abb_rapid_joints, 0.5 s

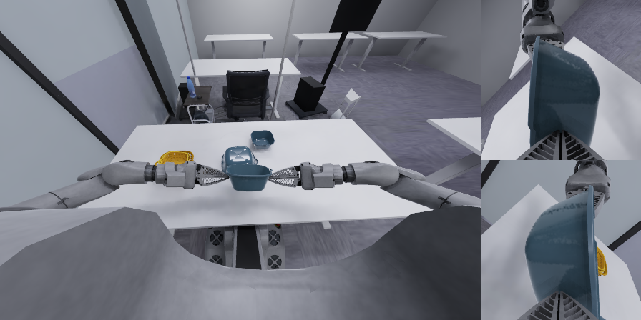R joints -96 -71 -7 -103 6 51 34, 177 -94 201, 16 93 -34, 73 12 67, 0. L joints 96 70 6 -104 -6 -51 -35, 177 87 213, 15 -93 -32, -72 12 -68, 0. Base. Head 0 51. Camera -113 25 672, 63 0 -77, 0 -100 -1
T_ROB_R: MoveAbsJ [-96.0,-71.0,-6.6,-103.2,5.7,50.8,33.8], vmax, fine, tool0;
T_ROB_R: g_MoveTo 0.0;
T_ROB_L: MoveAbsJ [95.6,70.4,6.1,-104.0,-6.4,-51.2,-34.7], vmax, fine, tool0;
T_ROB_L: g_MoveTo 0.0;
Set_base [0.0,0.0,0.0];
Set_head [0.0,50.6];

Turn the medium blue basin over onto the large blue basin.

T_ROB_R: MoveAbsJ [-85.3,-73.4,-16.1,-102.2,41.1,38.0,58.3], vmax, fine, tool0;
T_ROB_L: MoveAbsJ [85.4,72.5,15.5,-102.7,-41.5,-37.7,-58.9], vmax, fine, tool0;
Set_base [0.0,0.0,-1.1];
Set_head [0.0,50.5];
